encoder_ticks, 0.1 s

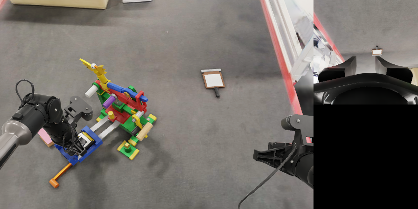R joints -2 60 -52 0 48 0, 278 -314 231, 61 -1 -79, 4 100 1, 33. L joints -11 105 -76 -1 64 30, 349 231 97, 7 -1 -100, 65 76 3, 61. Camera 22 -23 795, 56 0 -83, 1 -100 0
2025,2729,1457,2043,2594,2053,33,1924,3242,1183,2037,2780,2391,61

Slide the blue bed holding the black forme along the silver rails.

2025,2729,1457,2043,2594,2053,34,1936,3241,1187,2049,2811,2398,59
